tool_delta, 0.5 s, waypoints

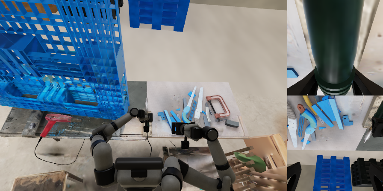R 237 915 409, -1 84 55, -100 -1 -1, 89. L 41 1198 590, 11 97 24, -99 11 1, 42. Camera 1250, 1 82 57, 100 -1 0

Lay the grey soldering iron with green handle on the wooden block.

R500500500500500500499 L500500499500500501515
